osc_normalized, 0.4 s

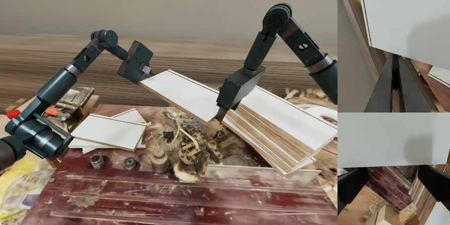R 529 -197 337, 11 10 -99, 69 -72 0, 80. L 802 78 336, 46 -56 -69, -48 49 -72, 0. Base. Camera 105 -1 684, 77 0 -64, 1 -100 0

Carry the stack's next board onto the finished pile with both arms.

[0.003, 0.000, 0.000, 0.000, 0.000, 0.000, -1.00, 0.001, 0.000, -0.002, 0.000, 0.000, 0.000, 1.00, -0.008, 0.122, 0.052]
